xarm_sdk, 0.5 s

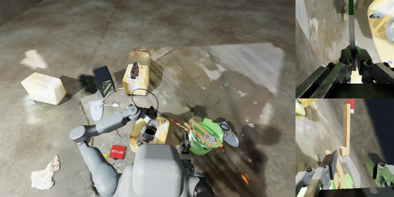R 399 -271 404, 99 -10 2, -6 -41 91, 46. L 541 -18 546, 52 -51 -69, -47 50 -72, 9. Camera -57 26 1475, 62 3 -79, 4 -100 -1
right.set_servo_cartesian([398.5, -270.6, 403.6, 89.0, -24.4, 84.6])
right.set_gripper_position(384)
left.set_servo_cartesian([541.4, -18.1, 546.2, -133.5, 1.1, -135.6])
left.set_gripper_position(74)

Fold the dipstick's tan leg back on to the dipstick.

right.set_servo_cartesian([425.5, -310.9, 402.2, 64.0, -12.3, 73.7])
right.set_gripper_position(377)
left.set_servo_cartesian([542.6, -28.0, 471.0, -137.0, -27.6, -122.0])
left.set_gripper_position(0)
